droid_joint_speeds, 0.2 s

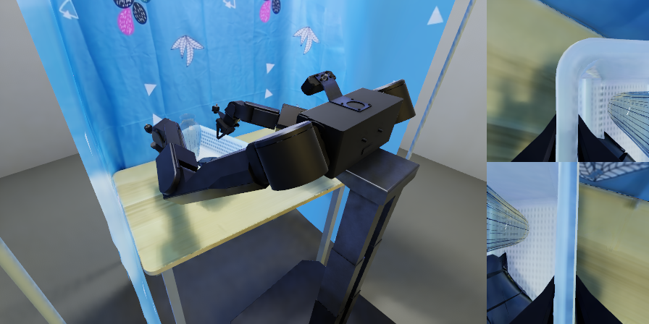R joints -55 10 48 -64 -54 -25 69, 620 -57 134, 38 30 -88, 20 -95 -23, 17. L joints 55 -17 -40 59 53 36 -69, 650 194 131, 42 -15 -90, 20 -95 25, 17. Camera -283 568 739, 63 -53 -56, -65 -76 0

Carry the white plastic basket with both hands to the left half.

[-0.08, -0.34, 0.06, 0.28, 0.08, -0.15, -0.13, 1.00, 0.11, -0.15, 0.07, -0.37, 0.15, -0.49, 0.03, 1.00]
